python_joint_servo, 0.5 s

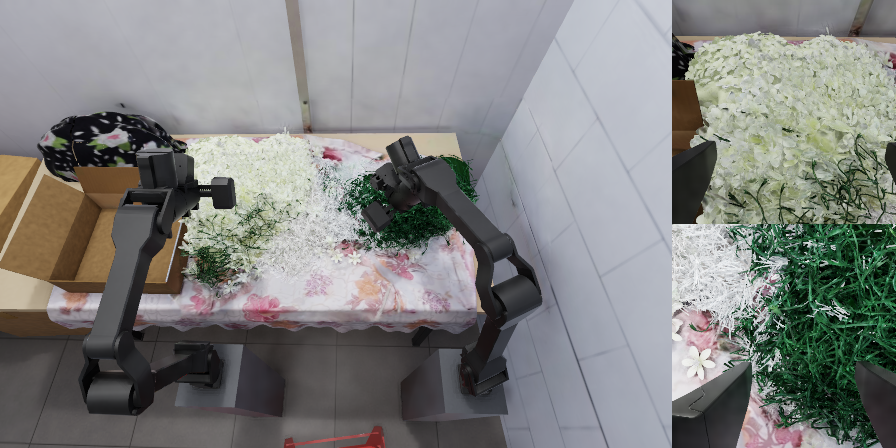R joints 25 104 92 -56 -6 -14, 378 -119 161, 29 24 -93, 64 -77 0, 53. L joints -1 70 73 -44 0 -1, 354 304 291, 76 -1 -65, -1 -100 1, 86. Camera -111 -16 955, 49 3 -87, 2 -100 -2
right.servo_j([0.429, 1.815, 1.597, -0.978, -0.097, -0.247])
right.gripper.move(0.053)
left.servo_j([-0.011, 1.223, 1.282, -0.762, 0.002, -0.016])
left.gripper.move(0.086)

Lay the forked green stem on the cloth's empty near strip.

right.servo_j([0.499, 1.886, 1.568, -0.977, 0.039, -0.395])
right.gripper.move(0.018)
